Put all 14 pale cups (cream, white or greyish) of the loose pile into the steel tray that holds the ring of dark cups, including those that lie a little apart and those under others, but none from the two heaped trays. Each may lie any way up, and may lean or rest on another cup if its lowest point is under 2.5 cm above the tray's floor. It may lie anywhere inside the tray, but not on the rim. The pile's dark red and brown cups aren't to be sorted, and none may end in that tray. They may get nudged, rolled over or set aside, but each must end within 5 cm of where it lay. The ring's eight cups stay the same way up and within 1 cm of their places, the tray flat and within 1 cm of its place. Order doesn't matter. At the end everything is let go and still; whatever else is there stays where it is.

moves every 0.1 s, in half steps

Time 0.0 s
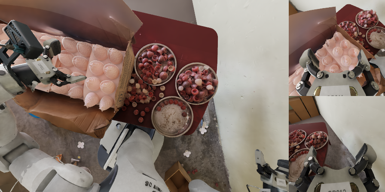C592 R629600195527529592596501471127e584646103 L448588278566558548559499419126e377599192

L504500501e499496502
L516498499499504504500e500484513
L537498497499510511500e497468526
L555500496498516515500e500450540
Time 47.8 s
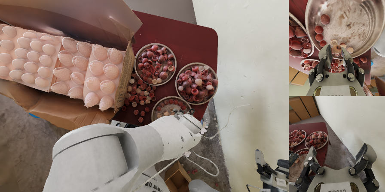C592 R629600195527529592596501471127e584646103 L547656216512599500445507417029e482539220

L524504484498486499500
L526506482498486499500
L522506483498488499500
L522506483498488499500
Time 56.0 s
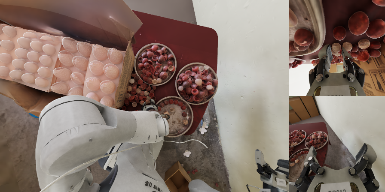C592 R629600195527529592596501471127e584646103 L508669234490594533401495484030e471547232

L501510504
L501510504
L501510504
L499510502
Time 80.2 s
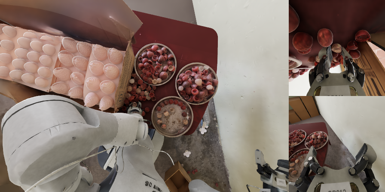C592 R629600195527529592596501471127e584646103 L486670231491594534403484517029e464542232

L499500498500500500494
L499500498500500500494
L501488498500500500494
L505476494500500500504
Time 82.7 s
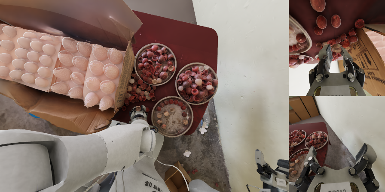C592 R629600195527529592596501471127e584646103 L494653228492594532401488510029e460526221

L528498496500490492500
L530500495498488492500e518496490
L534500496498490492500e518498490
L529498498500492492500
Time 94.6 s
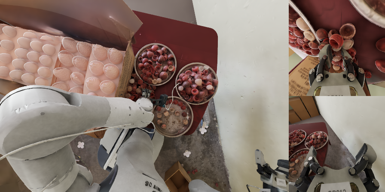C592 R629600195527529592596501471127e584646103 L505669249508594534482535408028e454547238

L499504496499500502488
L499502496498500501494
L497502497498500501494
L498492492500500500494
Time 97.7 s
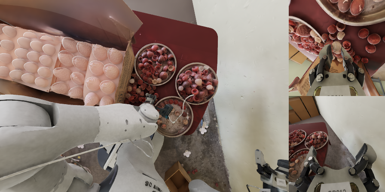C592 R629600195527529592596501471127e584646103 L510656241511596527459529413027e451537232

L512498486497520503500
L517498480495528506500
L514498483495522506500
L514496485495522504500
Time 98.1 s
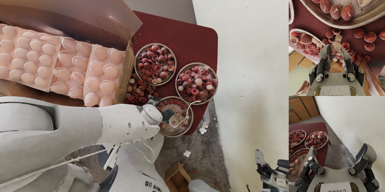C592 R629600195527529592596501471127e584646103 L512655238511597523447525419027e452536232

L517498480495528504500
L512498486497520503500
L512498486497522503500
L517498480495528506500
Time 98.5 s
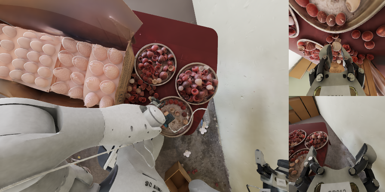C592 R629600195527529592596501471127e584646103 L515655234512598517431521431027e454536231

L514498483497520505500
L514500485497522503500
L515500479493530506500
L512500484495520504500
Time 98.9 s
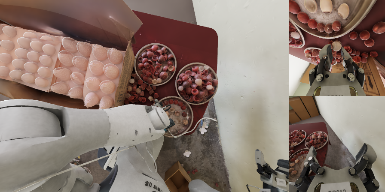C592 R629600195527529592596501471127e584646103 L518655231512599512420517442027e456536231

L514500483497520503500
L515502479495528506500
L511502482495522504500
L512502484495520504500
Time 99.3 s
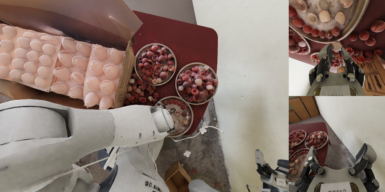C592 R629600195527529592596501471127e584646103 L520654228511599508412514455027e458536230

L515502479493528506500
L514500483497520505500
L514500483497520503500
L514502477493528506500
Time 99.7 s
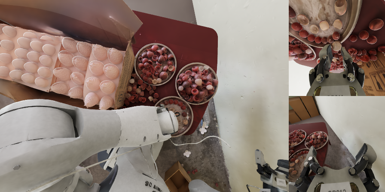C592 R629600195527529592596501471127e584646103 L523654224508600503404509473027e461538230

L511502482495520504500
L514502483497522503500
L515502479495528506500
L511502482495520506500
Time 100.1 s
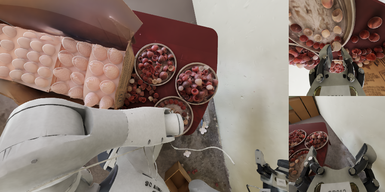C592 R629600195527529592596501471127e584646103 L526654221506600499401506488027e464540231

L511504482495520506500e529496485
L515504479493528506500e536494481
L509502489497522505500
L510502491497520505500
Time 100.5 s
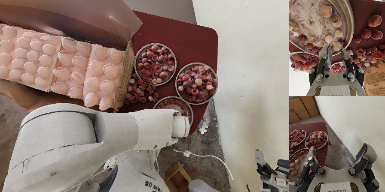C592 R629600195527529592596501471127e584646103 L529655218502600495400503503027e469539228

L513506479495528506500e535498479
L513504481495520504500e537488470
L510504491497520505500
L514506490497526505500
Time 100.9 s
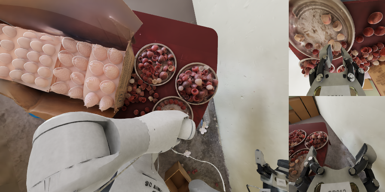C592 R629600195527529592596501471127e584646103 L531655214498600491403500523027e476539224

L510508484497520505500e534496473
L509510483495520506500e541492464
L511512488497528505500
L510510493499520502500
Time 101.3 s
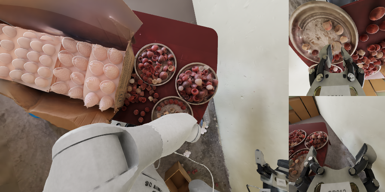C592 R629600195527529592596501471127e584646103 L534657211493599489408498539027e483540220

L507514489495520506500
L509520487493528506500e537514476
L507518489497520503500e529510479
L501520498501506504500
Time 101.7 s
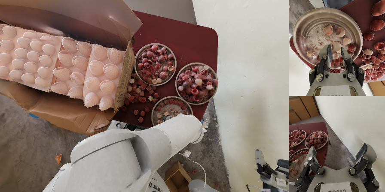C592 R629600195527529592596501471127e584646103 L536660208489599488415497552027e488542217

L503524497
L499522496
L498520499
L498522501
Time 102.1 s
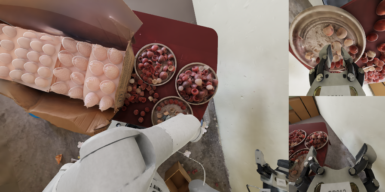C592 R629600195527529592596501471127e584646103 L536664208488599488415496552027e489545217

L498516499
L498508499500500500514
L500502500500500500507
hold
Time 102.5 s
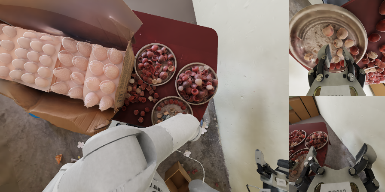C592 R629600195527529592596501471127e584646103 L536665208489599488415496552035e490546217

hold
L498502499
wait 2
L498490501
L501478502
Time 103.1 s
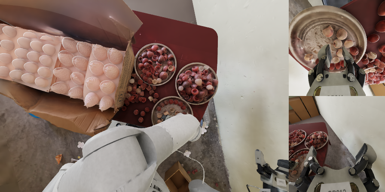C592 R629600195527529592596501471127e584646103 L536665208488598488415496552034e490546217

L503468503
L503466503
L503468503
L503468503
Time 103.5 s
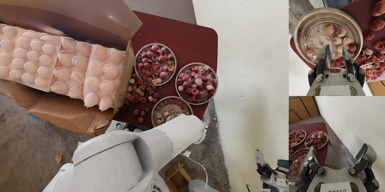C592 R629600195527529592596501471127e584646103 L536659208488598487415496552034e488542216

L503470503
L502482501
L501492502
hold
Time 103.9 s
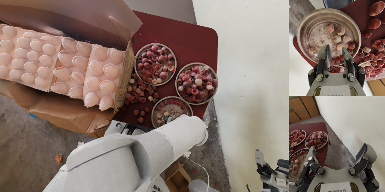C592 R629600195527529592596501471127e584646103 L536656208488599488415496552034e487539216

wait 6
L501498502499498498500e497498503
L502496506496492493500e486494508
L502490514494484487500e472488517
L501486525492474481500e456482526
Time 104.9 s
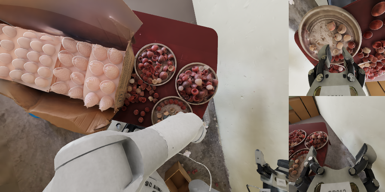C592 R629600195527529592596501471127e584646103 L537655210494599485412501547034e484538217

L501480531488464474500e440478531
L501474539487456471500e426476533
L498466549486446469500e414478534
L496462557486438467500e404480533
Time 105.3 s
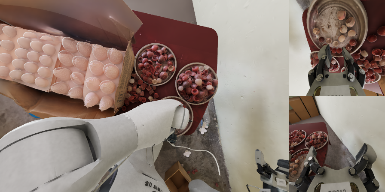C592 R629600195527529592596501471127e584646103 L539648218525594478405528511034e467533224

L489460568486430467500e394486530
L478460573486422469500e387492526
L462464576486418473500e382498519
L445472573483414478500e381506513
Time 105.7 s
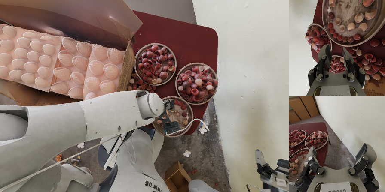C592 R629600195527529592596501471127e584646103 L536641231552585490419545463034e447532229

L430484565478414484500e383514506
L416498548476416489500e390522502
L409510530474422495500e396528496
L408520507469430501500e408532492
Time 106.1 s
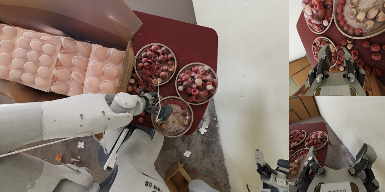C592 R629600195527529592596501471127e584646103 L518640243558581513466538414034e423537229

L415524490470438505500e420532491
L424526475471448507500e432532489
L438522467473460506500e445528490
L455518470480472504500e460522491
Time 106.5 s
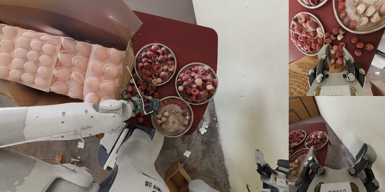C592 R629600195527529592596501471127e584646103 L504644238549586515497519402034e410542228

L473510481489484503500e477514494
L487506491494494502500e491506498
hold
hold
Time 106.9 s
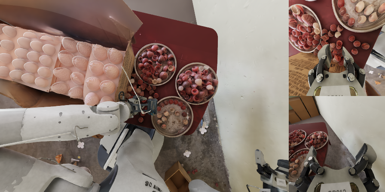C592 R629600195527529592596501471127e584646103 L502645236548587514501515401034e408544227

hold
hold
L504512501499498504500
L511522501498500507500
L514526504498500507500
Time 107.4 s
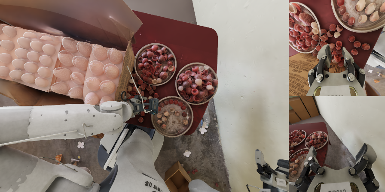C592 R629600195527529592596501471126e584646103 L503648236545588513501514401034e413543229

L514528506498500507500
L514528504498500507500
L514528504498500507500
L512524505498500507500
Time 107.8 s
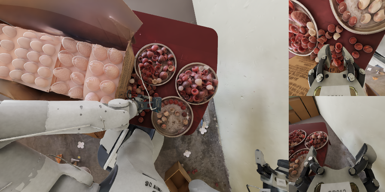C592 R629600195527529592596501471126e584646103 L505653237541590512500513401034e420543233

L514524504500500506500
L514526504500500506500
L514528504498500507500
L514528506498500507500
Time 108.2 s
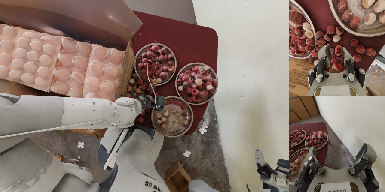C592 R629600195527529592596501471126e584646103 L508658238537592511500512401034e428544236

L514528504498500507500
L513528502498500507500
L513524502498500507500
L513526502
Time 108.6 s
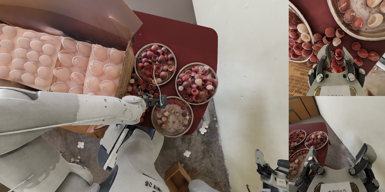C592 R629600195527529592596501471126e584646103 L510663239533594510499511401034e435547238

L511528503
L509530503
L509524503
L509522503
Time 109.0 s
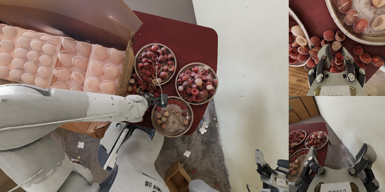C592 R629600195527529592596501471126e584646103 L512668239532594509499510401034e439550240

L509520503
L507516502
L504508501500500500494
L502502501500500500494
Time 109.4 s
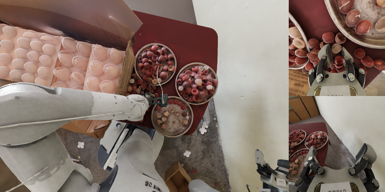C592 R629600195527529592596501471126e584646103 L513671239532594509499510401031e441551241

L502500501500500500488
L502500499500500500488
L502500499500500500488
L500500500500500500494
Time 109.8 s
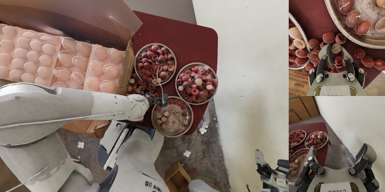C592 R629600195527529592596501471126e584646103 L513671240532594509499510401028e441551241

L500502500500500500494
L499490498500500500494
L497476497500500500504
L499468496
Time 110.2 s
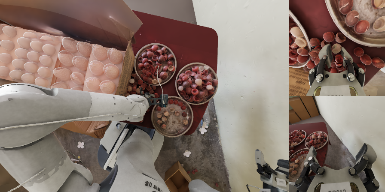C592 R629600195527529592596501471126e584646103 L513668239532594509499510401028e440550240

L499468496
L499468496
L498468494
L499474496
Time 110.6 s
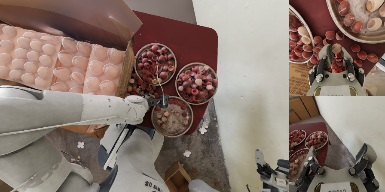C592 R629600195527529592596501471126e584646103 L512662238532594509499510401028e437547238

L499486498
L500494500
hold
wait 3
L508496493501500502500
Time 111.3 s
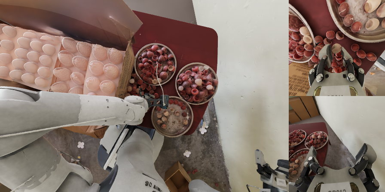C592 R629600195527529592596501471126e584646103 L512661238532594509499510401028e437546238

L519490486
L526488484501500504500
L521490487
L524492489503500503500
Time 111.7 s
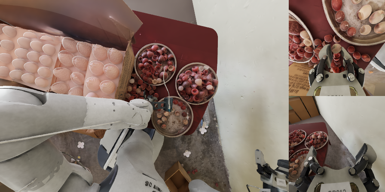C592 R629600195527529592596501471126e584646103 L516659235529595510500510401028e441544237

L523494487
L526494484501502504500
L521494487
L523494487501500504500
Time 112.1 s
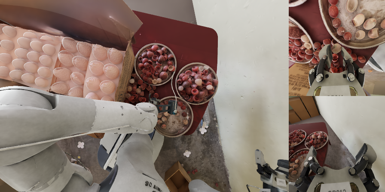C592 R629600195527529592596501471126e584646103 L520658232527596510499511401028e446544237

L523496485
L526496484501500504500
L521498487
L523498487501500504500
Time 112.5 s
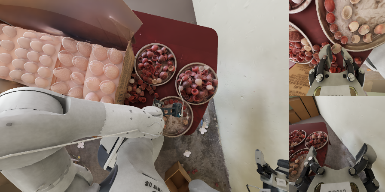C592 R629600195527529592596501471126e584646103 L525657229524596510499511401028e452544236

L523498485
L528498483501500504500
L523498485
L523498485503500503500
